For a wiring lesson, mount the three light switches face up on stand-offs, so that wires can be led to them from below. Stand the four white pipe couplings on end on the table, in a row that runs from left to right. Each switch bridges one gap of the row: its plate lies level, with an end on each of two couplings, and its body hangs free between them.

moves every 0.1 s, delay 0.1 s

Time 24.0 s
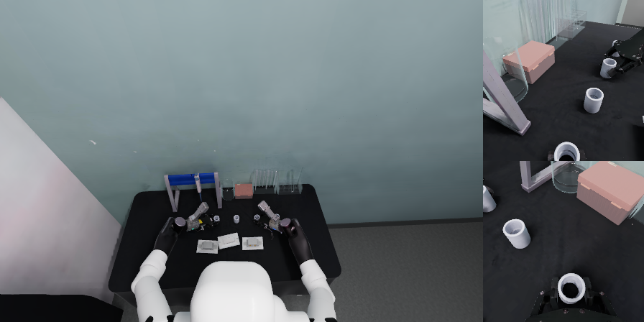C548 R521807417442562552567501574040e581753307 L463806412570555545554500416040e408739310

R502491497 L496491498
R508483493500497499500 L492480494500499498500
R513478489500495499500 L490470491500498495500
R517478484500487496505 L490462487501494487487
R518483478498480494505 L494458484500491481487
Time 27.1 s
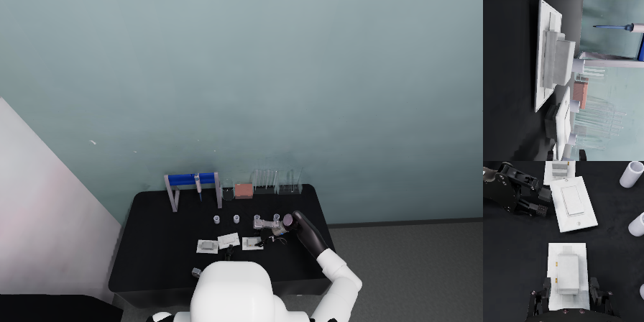C548 R519800380436577498497500600054e601734313 L486800370518525595493404526037e436761241

R493516498 L495502517e493505517
R495510498e498498504 L497500513
R497505498e500495504 L498500509
R500501500500500500460 L499501506500500500464
R501500501500501500460 L498501505500500500464
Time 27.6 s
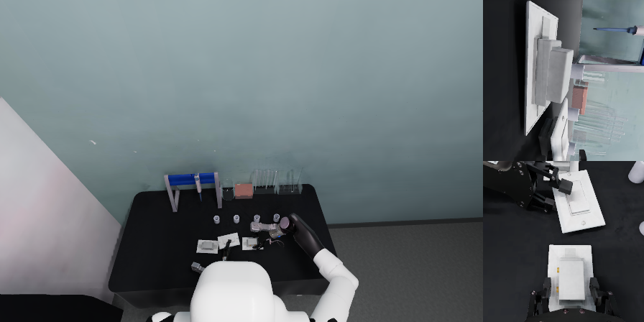C548 R517804379436576498496500600048e599735314 L484801375517525595493404526030e435762247

R501501501500500500460 L499500504500500500477
R501501500500500500467 L499499504
R500497500500500499467 L499499503e494500505
R500493500500500499467 Le493500505
R500487500 L500495501
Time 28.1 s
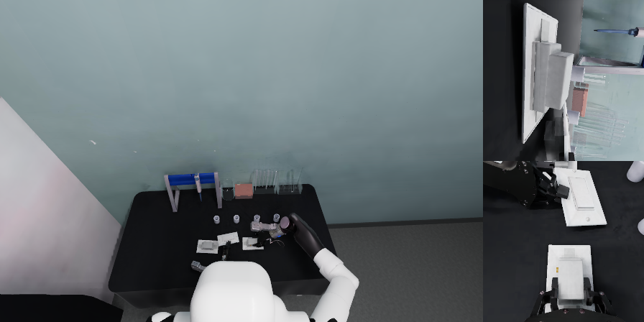C548 R517804379436577498497500600034e599735315 L484801377517525595493404526004e433763249

R500483500 L501490501
R499486501 L499477509501502500496
R499490501 L498468516502504500496
R499495500e503493503 L494463532504506500496
R499497500e503493503 L491464543504508500496
